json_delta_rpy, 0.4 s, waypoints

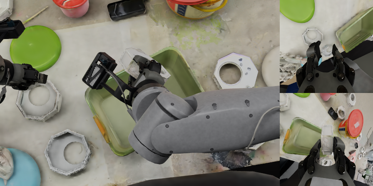R 439 7 253, 65 12 -75, 66 -58 48, 38. L 461 255 179, 13 -35 -93, -16 -93 33, 34. Camera 188 24 1027, 25 -2 -97, -8 -100 0

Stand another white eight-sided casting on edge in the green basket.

{"right": {"position": {"x": 3.8, "y": -70.8, "z": -26.2}, "rotation": {"roll": 14.8, "pitch": 16.1, "yaw": -17.0}, "grip": 0.00}, "left": {"position": {"x": -15.7, "y": 65.7, "z": -54.1}, "rotation": {"roll": 12.0, "pitch": -9.3, "yaw": -4.5}, "grip": 0.28}}
